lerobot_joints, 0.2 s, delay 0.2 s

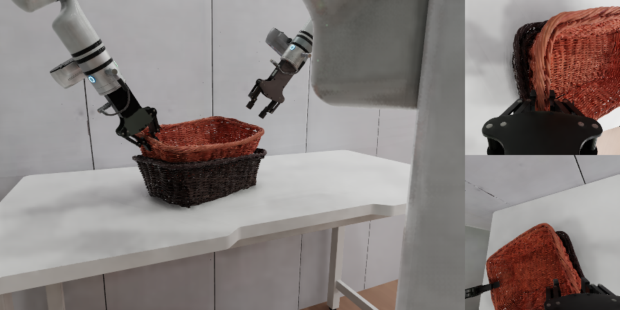R joints 84 72 0 69 -22 29 7, 436 -21 201, 19 55 -81, 9 -83 -55, 40. L joints -39 -58 -25 -65 34 -45 6, 379 269 135, 22 -50 -84, 21 -81 55, 16. Camera -298 367 235, 90 -39 -19, -39 -92 0
{"right_j1.pos": 84.0, "right_j2.pos": 72.3, "right_j3.pos": 0.3, "right_j4.pos": 68.5, "right_j5.pos": -22.3, "right_j6.pos": 29.1, "right_j7.pos": 7.4, "right_grip.pos": 68, "left_j1.pos": -39.3, "left_j2.pos": -58.1, "left_j3.pos": -25.3, "left_j4.pos": -64.9, "left_j5.pos": 33.6, "left_j6.pos": -44.7, "left_j7.pos": 6.3, "left_grip.pos": 27}

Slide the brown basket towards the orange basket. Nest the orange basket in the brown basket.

{"right_j1.pos": 84.2, "right_j2.pos": 86.2, "right_j3.pos": 6.0, "right_j4.pos": 41.1, "right_j5.pos": -21.9, "right_j6.pos": 50.7, "right_j7.pos": -2.8, "right_grip.pos": 68, "left_j1.pos": -42.5, "left_j2.pos": -66.8, "left_j3.pos": -27.2, "left_j4.pos": -34.9, "left_j5.pos": 31.8, "left_j6.pos": -69.2, "left_j7.pos": 19.5, "left_grip.pos": 0}
